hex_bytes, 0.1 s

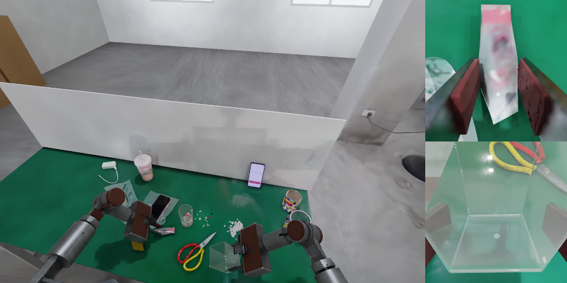R 73 847 287, -63 78 0, 0 -1 100, 70. L -249 918 430, 56 82 4, 8 0 -100, 28. Base. Camera 950, 0 66 75, 100 0 0

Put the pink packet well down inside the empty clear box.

800800800800800800A7481F8087CE7FC79280FFFF800800800
